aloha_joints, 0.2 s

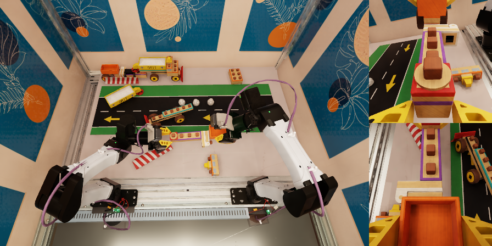R joints 18 67 71 -69 -38 -70, 202 -132 240, 11 69 -72, 98 4 19, 52. L joints -25 67 26 19 58 30, 205 58 178, 9 -98 -20, -98 -5 -19, 31. Camera -166 -1 943, 50 -1 -87, -1 -100 0
[-0.433, 1.166, 0.454, 0.328, 1.019, 0.529, 0.33, 0.322, 1.175, 1.233, -1.197, -0.668, -1.222, 0.56]

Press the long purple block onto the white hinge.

[-0.434, 1.166, 0.450, 0.317, 1.021, 0.534, 0.00, 0.324, 1.178, 1.224, -1.196, -0.667, -1.225, 0.12]
